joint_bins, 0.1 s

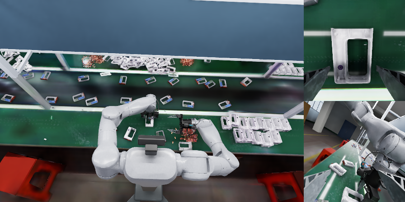R joints -79 -37 57 -81 46 -50 73, 328 -125 190, 0 100 0, 87 0 50, 82. L joints 19 -78 9 -63 25 -33 -66, 450 16 27, 0 0 -100, 0 100 0, 82. Camera -147 10 1258, 52 -1 -85, 3 -100 3

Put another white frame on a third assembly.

128 128 128 128 128 128 128 255 128 128 128 128 128 128 128 255
